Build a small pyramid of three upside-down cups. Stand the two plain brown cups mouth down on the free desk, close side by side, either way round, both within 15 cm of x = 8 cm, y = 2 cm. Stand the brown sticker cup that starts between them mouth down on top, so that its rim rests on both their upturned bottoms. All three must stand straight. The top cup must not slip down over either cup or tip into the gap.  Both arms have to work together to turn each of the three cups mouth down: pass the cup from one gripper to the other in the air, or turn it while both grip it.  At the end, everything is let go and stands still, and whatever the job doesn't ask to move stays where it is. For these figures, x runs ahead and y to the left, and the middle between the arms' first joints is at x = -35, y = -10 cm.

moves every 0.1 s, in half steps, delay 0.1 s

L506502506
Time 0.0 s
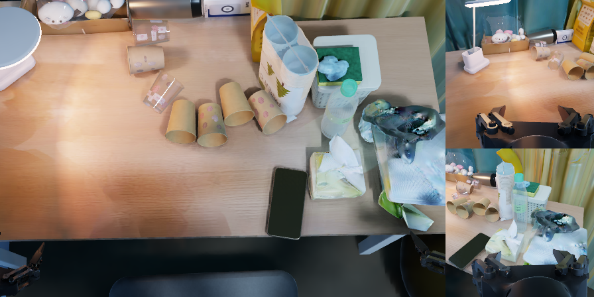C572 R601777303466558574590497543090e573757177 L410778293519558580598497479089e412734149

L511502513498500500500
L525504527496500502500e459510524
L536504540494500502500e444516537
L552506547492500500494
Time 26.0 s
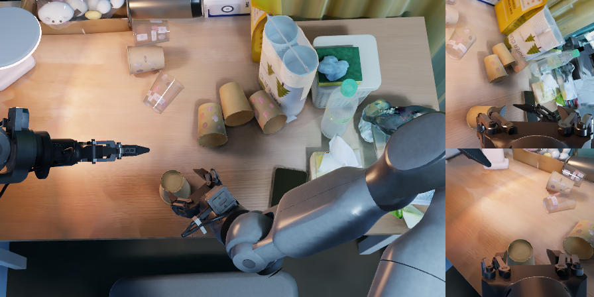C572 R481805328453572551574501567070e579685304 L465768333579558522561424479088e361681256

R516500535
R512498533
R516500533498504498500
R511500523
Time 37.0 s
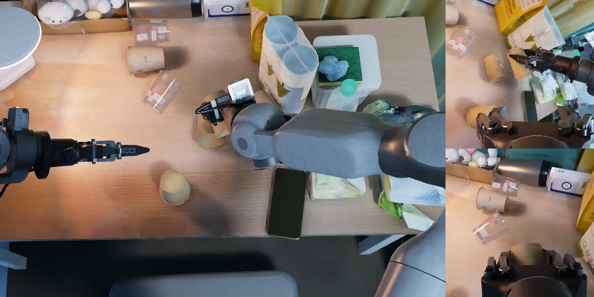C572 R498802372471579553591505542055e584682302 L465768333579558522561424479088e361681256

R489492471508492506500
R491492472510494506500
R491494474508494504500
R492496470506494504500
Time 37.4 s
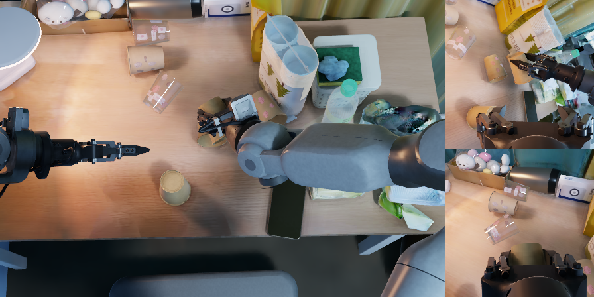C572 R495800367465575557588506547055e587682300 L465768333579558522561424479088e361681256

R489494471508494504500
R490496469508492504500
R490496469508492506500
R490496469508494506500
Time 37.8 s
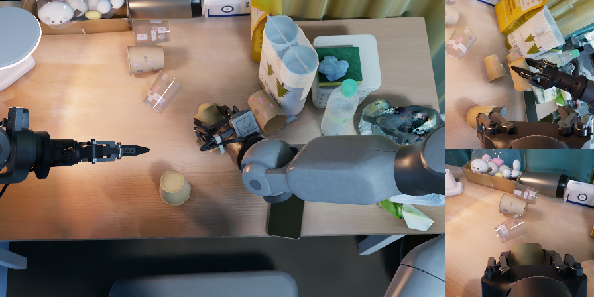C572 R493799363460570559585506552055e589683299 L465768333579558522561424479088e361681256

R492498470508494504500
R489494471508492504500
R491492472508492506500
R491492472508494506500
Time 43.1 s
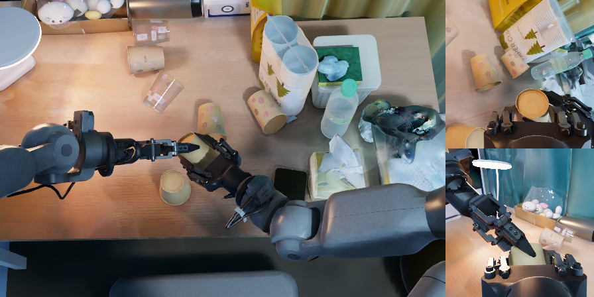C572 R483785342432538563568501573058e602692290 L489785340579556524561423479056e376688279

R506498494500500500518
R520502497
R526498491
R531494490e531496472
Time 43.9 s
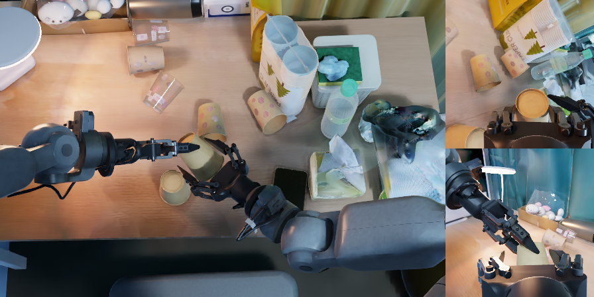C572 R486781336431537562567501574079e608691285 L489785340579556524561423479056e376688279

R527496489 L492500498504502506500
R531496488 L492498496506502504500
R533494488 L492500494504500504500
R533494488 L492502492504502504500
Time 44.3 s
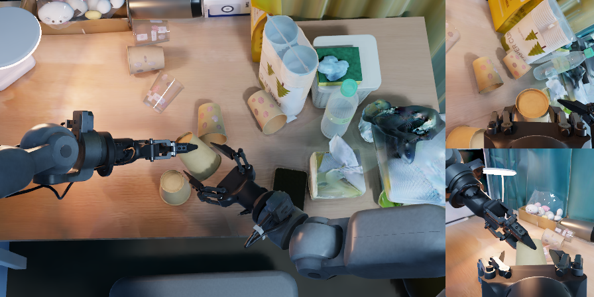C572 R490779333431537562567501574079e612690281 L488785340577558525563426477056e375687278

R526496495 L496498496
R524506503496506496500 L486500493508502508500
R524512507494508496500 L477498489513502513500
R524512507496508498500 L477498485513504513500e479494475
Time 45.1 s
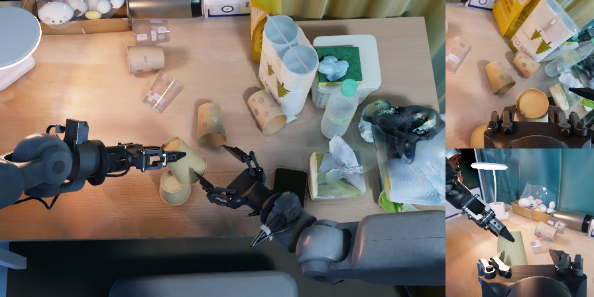C572 R495781334435541564571503570079e614689278 L481785338569565531572440465056e371684273

R507526522494508496500 L485500489510502508500
R507526524496508494500 L489498489510502508500
R507528524494508494500 L487498489508502508500
R507528524494508496500e487514513 L485500489508504508500
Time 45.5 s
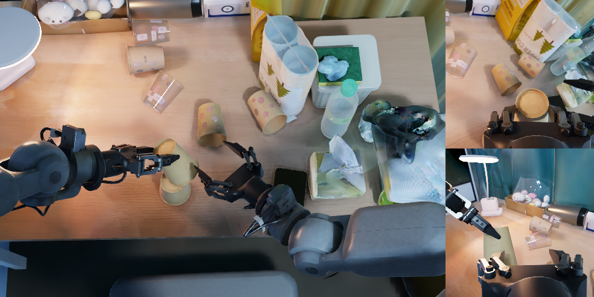C572 R495785337439545565574504567079e611690282 L478785336565567535575448460056e369682270

R507528526494508496500e487516511 L484500491509504510500
R509530526494510496500 L484500491509502510500
R507520520498508496500 L492498492506502504500e491502486
R505522518496506496500 L490498492506502504500e489504485
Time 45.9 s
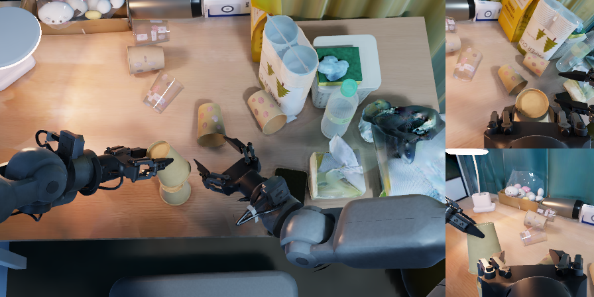C572 R495789341443549566577505563079e608692285 L474785335562569538578456455056e367681268

R507526520494508496500 L486500491508502508500
R507528526494508496500 L487498489507502510500
R507528524494508496500 L487498489508502508500
R507528526496508496500 L487498489510504508500
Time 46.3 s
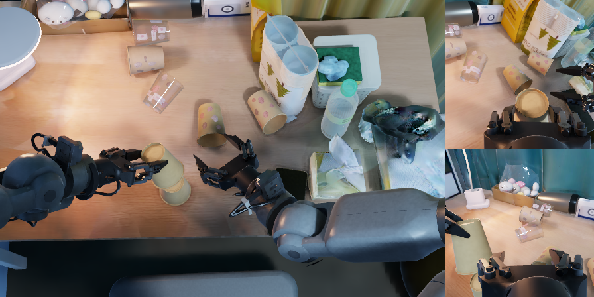C572 R495794345446552566580506560079e605693288 L471785334557570542580464451056e366680265

R507520518496506496500 L490500492506502506500
R509522518496506496500 L490500492506502506500
R509524522494508496500 L484500491510502508500
R509528526494510494500 L481500489511502511500
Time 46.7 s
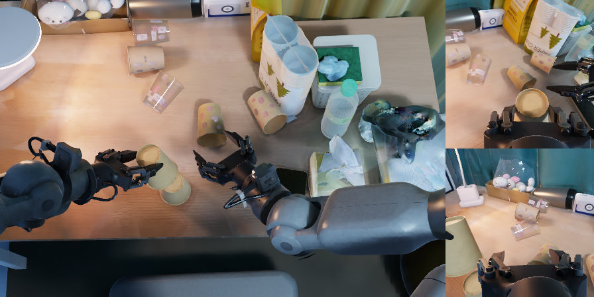C572 R495797348449555566582507557079e603694290 L469785334554571545581471449056e365680264

R507526526494510494500 L483498487509504510500
R505522518494508496500 L491498490506502508500
R507522520494510496500 L485502489509502510500e489508481
R509524522492512494500 L479504485513504513500e487510477
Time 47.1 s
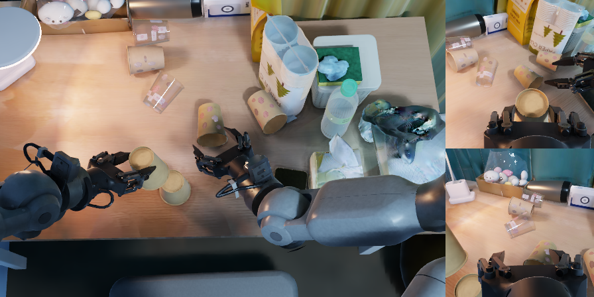C572 R495801352454559567585507552079e599696292 L465785333550571550582481446056e363679261

R507524522492512494500 L479504483511504513500
R505516518494508496500 L489502487508504508500
R507518514494508496500 L489504489508502508500
R509520516492512494500 L484508491508502508500
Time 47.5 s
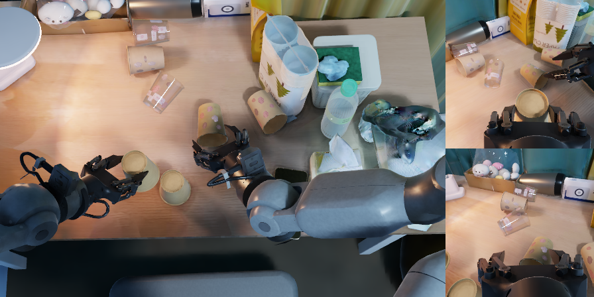C572 R495804354460563566588507547079e596697295 L461786331545571554581492443056e361680258

R507520516490512494500 L487508487508502508500
R503510514494508496500 L490504494506502506500
R507510514494510496500 L498506492
R509516512492512494500 L498508496
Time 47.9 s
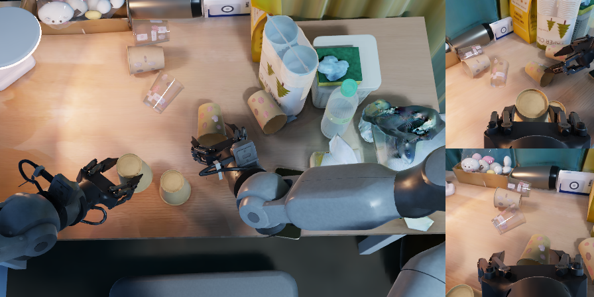C572 R495806357465568565591507541079e592698297 L459787330542570557581500441056e361680257

R507514512492512494500 L496512496502500502500
R505512512490514494500 L496514496
R507512512488514493500 L500514496e498512500
R505510512488514493500 L500512498e498512498
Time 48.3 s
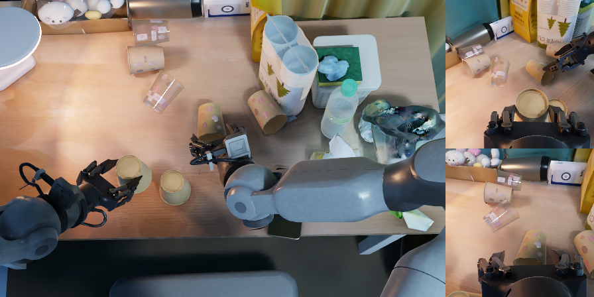C572 R495809358473573562594507533079e588698299 L458789329542570558581501441056e361681257

R507510512490514494500 L496510502
R503508512490516492500 L496510500
R505512510486518491500 L498510500
R501510510486518491500e469512512 L500512500
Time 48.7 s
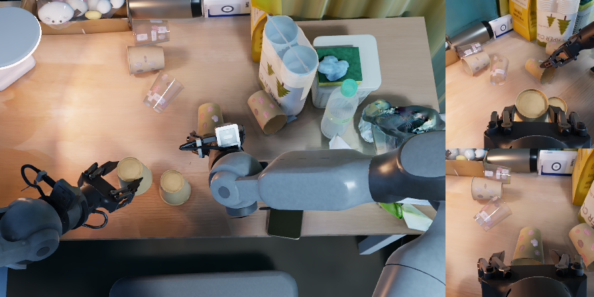C572 R496811359484580557598504521079e583699302 L458791329542570558581501441056e361683258

R505506510490514494500 L500510502
R504508506492510496500 L498508500
R508512508492510494500 L498510500
R507512510492510494500 L500512500
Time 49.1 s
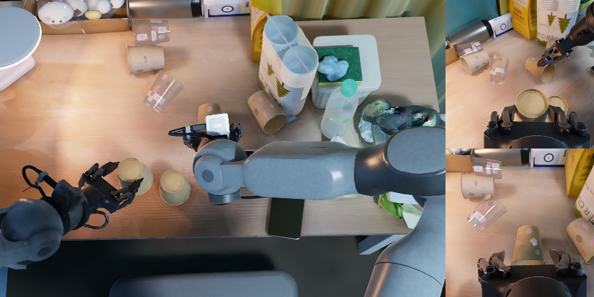C572 R496812360492584553599502513079e579700304 L458793329542570558581501441056e362683258

R505510510492510496500 L498512500
R508508506496506498500 L498508500
R508504504 L498504500
R510504500
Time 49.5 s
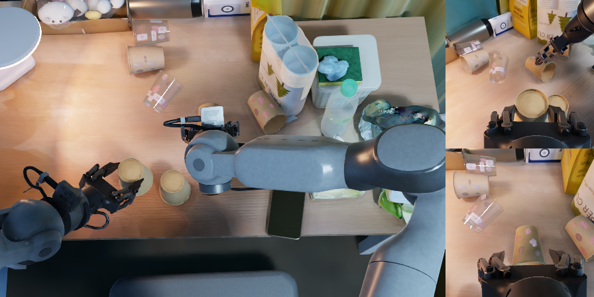C572 R496813361494586551600501510079e576701305 L458794329542570558581501441056e362684259

R510504500
R510504500
R508504500
R506504500
R504502500
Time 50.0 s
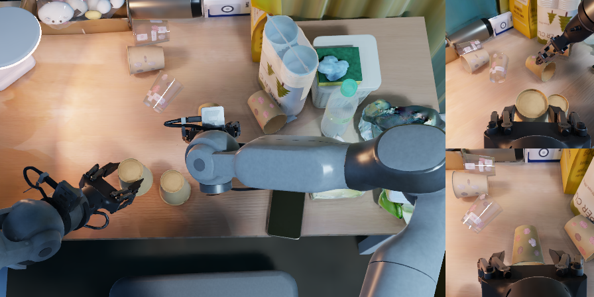C572 R496813361494586551600501509079e576701305 L458794329541570558581501441056e362684259

hold
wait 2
R502508504 L500510498
R500516508 L498518498498500500500
R497524512 L496528496
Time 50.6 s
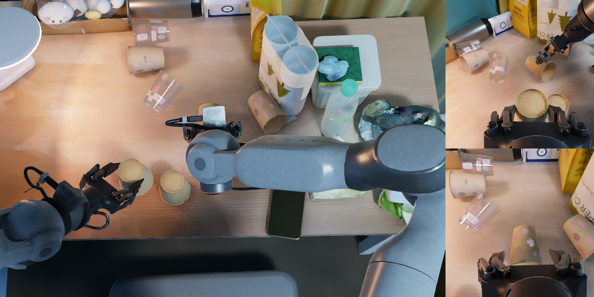C572 R497814362495586551600500509079e576701305 L458795329542570558581501441056e362684260

R493526512 L498530500
R495526514 L498532498
R493526512 L496532498
R496516508 L496522498
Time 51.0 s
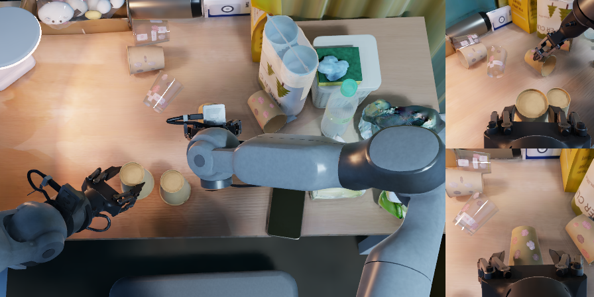C572 R497819365495586551600500508079e574704305 L458801329542570557581500441056e364687263

R494516506 L498522500
R494518510 L500524502e502522502
R495524512 L498530500e502524502
R495524512 L496530502
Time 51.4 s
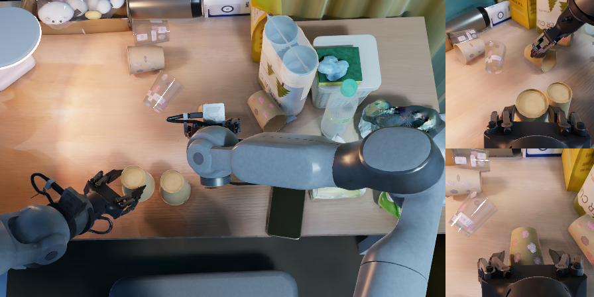C572 R497822367495586551600501508079e572706305 L458806328542571557581500441056e365690264

R496516508 L498522502
R494514506500498500494 L500520502
R494516508500498500494 L500524502
R494520508500498500488 L500530502
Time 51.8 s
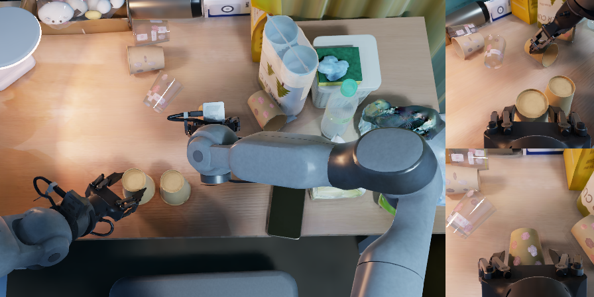C572 R497826369495586551600500509076e571708305 L458811328542571557581500441056e366693266

R494514506500498500488 L500520504
R496510504500500500488 L500520504
R494508504500500500488 L500522504e502520500
R494506502500498500488 L498520500e500520498
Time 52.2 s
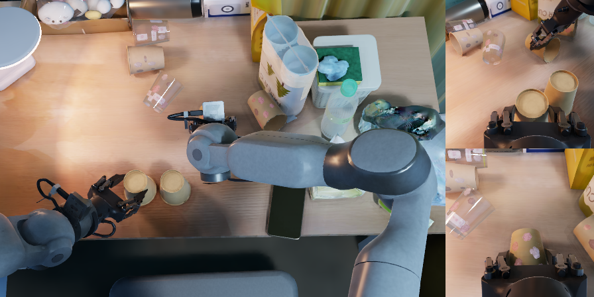C572 R497828370496586551600500509062e569709305 L458816329542571557581500441056e367695268

R494504500500498500488 L498514500
R496502498500498500494 L498504502500500500516
R496502496500500500494 L496504500498500500516
R496494496500500500494 L494492496498500500512
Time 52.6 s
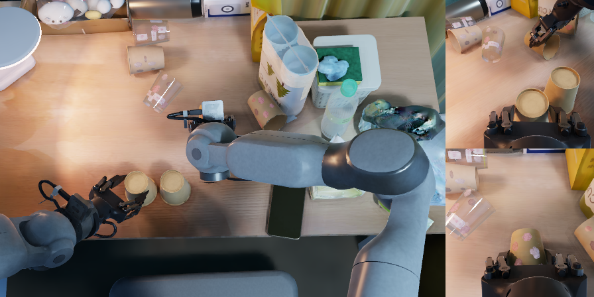C572 R496828371496586551600500509060e569709305 L458818329542571557581500441064e367697267

R496486496500498500504 L492482494
R496476498 L495474490
R498470504 L495474486
R498468504 L495472486
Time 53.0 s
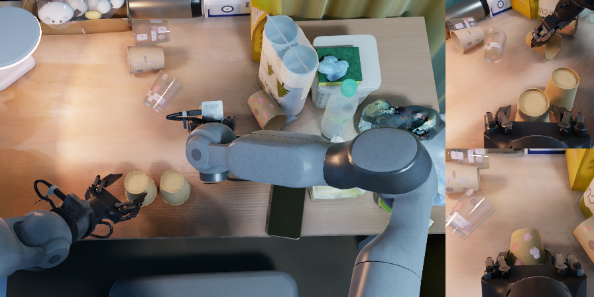C572 R496826370496586551600500509060e570708305 L456814327541571557581500441071e365695264

R496466502 L495472486
R498466502 L495472486e480494465
R496476504 L497482490e485500473
R496476502 L502482492
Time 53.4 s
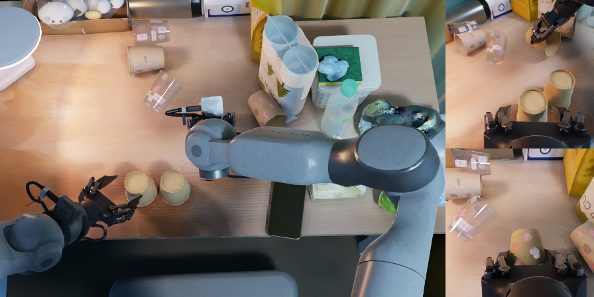C572 R496821370495586551600500509060e571705306 L454810325541571557581500441071e362693260

R496472498502498502500 L502480492498498498500
R496464498e520490495 L500474494
R498464500504498502500 L500474494498498496500
R496464500 L502474494
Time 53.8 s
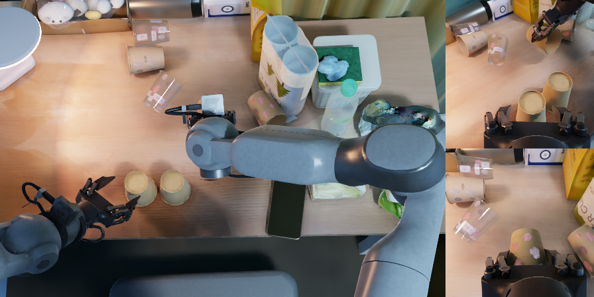C572 R496816369494585552599500511060e574703305 L454806324542571556581498442071e360692256

R494466494506494504500 L506478500494496496518
R493466490510490506500 L516480505490496492518
R495470484512490507500 L518480509490496492513
R497478486510492504500 L512484509492496494500
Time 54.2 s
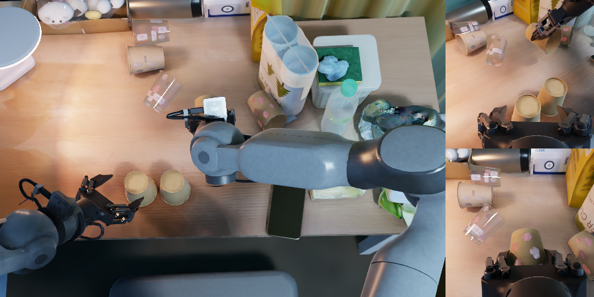C572 R495811368490583555599502515060e578701304 L455803324543573554583492444087e360690255

R495480482510490504500 L513482511490494492500
R493480480514486507500 L517480513486492491500
R493480476514486509500 L519476517486492491500
R499486480510490506500 L515478515492494492500e500504500
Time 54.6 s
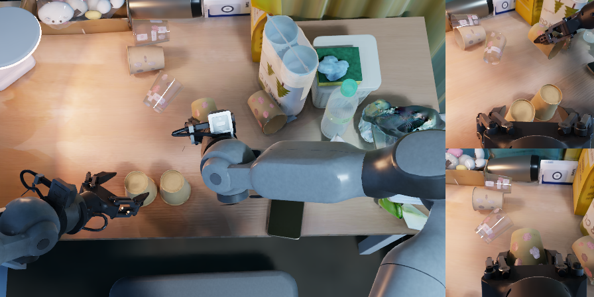C572 R493807365481577561597505523060e583700302 L459799325545575549584482450088e360689256

R497486480510490506500 L513480513490494492500e500506498
R493482480514488507500 L516482509487492489500
R495482476514486507500 L519478515487492489500
R497488478510488506500 L515482511490494494500
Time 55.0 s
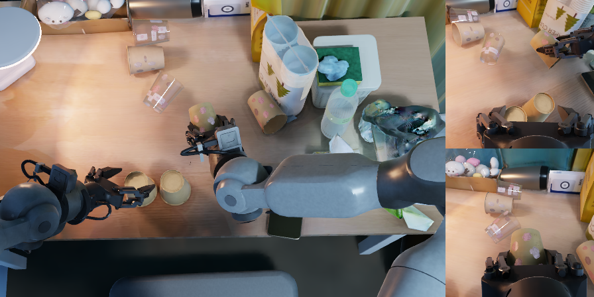C572 R492803361471569566594507533060e589700299 L463795327548576544585471457088e361690257

R499488478510490506500 L513480515490494492500
R495482478514488507500 L515480513489492489500
R493484472514486507500 L517476517489492489500
R497490478510490506500 L515482511490494494500
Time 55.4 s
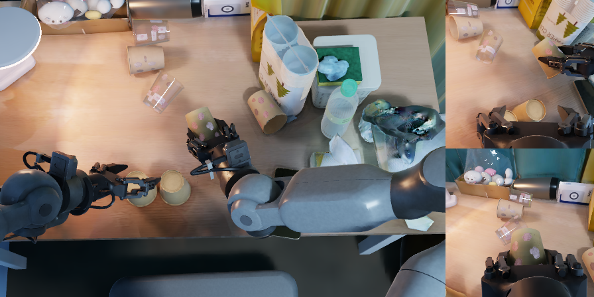C572 R491800358464562569591507541060e593700296 L465792329551576540585463463088e361689259

R497490478510490506500 L515482513490494494500
R493484476512486507500 L517480513486492491500
R495486472512486507500 L517476517487492489500
R499488480510490506500 L513480513490494492500
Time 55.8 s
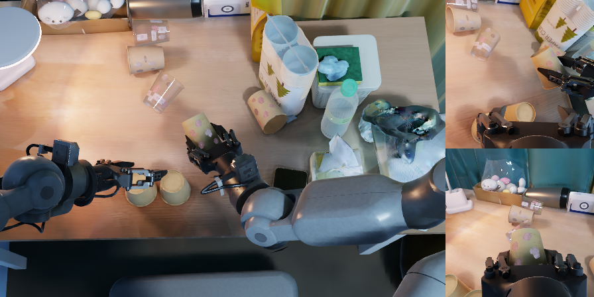C572 R489797353454553571586507551061e597700294 L470788331554576535584453473088e363688261

R497490480510490506500 L513482513490494492500
R493484478512488507500 L517480511486494491500
R495486472514486507500 L517476515487492489500
R497488478510490506500 L513482515490494492500e504504506
